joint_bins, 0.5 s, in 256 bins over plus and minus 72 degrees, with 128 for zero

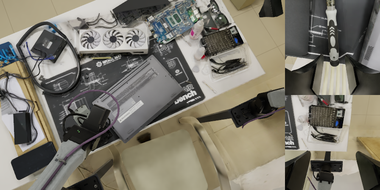R joints -10 85 109 -87 -5 -9, 272 -438 304, 46 1 -89, 1 -100 -1, 87. L joints -48 89 48 -45 -8 -60, 156 219 20, 15 4 -99, 22 -98 -1, 42. Camera 106 67 812, 17 -8 -98, -42 -91 0

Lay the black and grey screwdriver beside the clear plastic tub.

128 128 128 128 128 128 255 127 130 128 128 128 128 105
